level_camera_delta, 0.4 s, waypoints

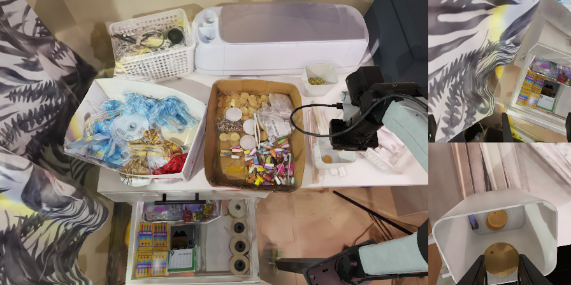R 330 666 271, 6 100 3, 99 -5 -11, 25. L -392 459 -16, -18 88 44, 92 0 39, 98. Camera 776, 0 92 39, 100 0 0

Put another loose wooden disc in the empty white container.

R501483499505498505496 L500500500
